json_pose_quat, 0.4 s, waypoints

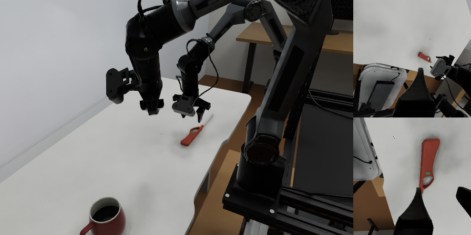R 275 -23 95, -1 -15 -99, 100 -7 0, 60. L 286 242 292, 21 -47 -86, 48 -71 51, 54. Camera -15 738 611, 35 -76 -54, -91 -42 0
{"right": {"position": [0.275, -0.023, 0.095], "rotation": [0.050, 0.730, 0.679, -0.057], "gripper": 0.060}, "left": {"position": [0.286, 0.242, 0.292], "rotation": [0.264, 0.925, 0.271, 0.037], "gripper": 0.054}}

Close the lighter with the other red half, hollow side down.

{"done": true}
